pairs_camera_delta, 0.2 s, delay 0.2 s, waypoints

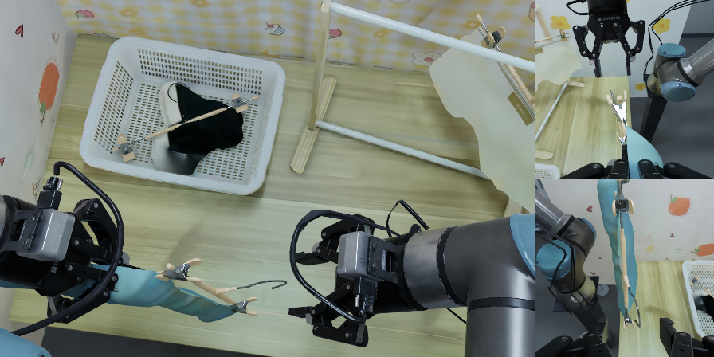R 41 125 777, -65 20 73, 11 -93 36, 58. L -147 107 724, 63 34 70, -17 94 -30, 6. Camera 1255, 0 -29 -96

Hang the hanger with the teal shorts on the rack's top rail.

R: position x=-89 y=-24 z=-48 rotation rx=+0.2 ry=-13.6 rz=-6.1 grip=+1 | L: position x=+0 y=+0 z=+0 grip=-6
